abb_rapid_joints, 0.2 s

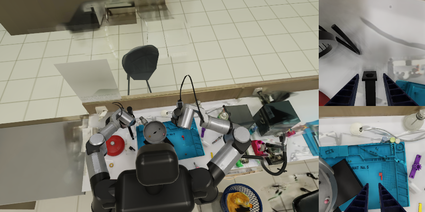R joints -79 -73 49 -121 -79 91 -22, 409 -199 261, 42 0 -91, 0 -100 0, 19. L joints -78 37 -77 -56 73 65 31, 524 172 24, 25 7 -97, 27 -96 0, 44. Camera -83 -35 1323, 50 -3 -86, -11 -99 -2
T_ROB_R: MoveAbsJ [-79.0,-72.5,48.6,-121.0,-78.9,90.7,-22.3], vmax, fine, tool0;
T_ROB_R: g_MoveTo 18.7;
T_ROB_L: MoveAbsJ [-77.7,36.8,-76.6,-56.2,72.8,64.8,31.4], vmax, fine, tool0;
T_ROB_L: g_MoveTo 44.3;

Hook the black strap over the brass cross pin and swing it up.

T_ROB_R: g_MoveTo 19.0;
T_ROB_L: MoveAbsJ [-77.3,36.3,-76.7,-55.1,72.8,64.3,32.0], vmax, fine, tool0;
T_ROB_L: g_MoveTo 44.6;
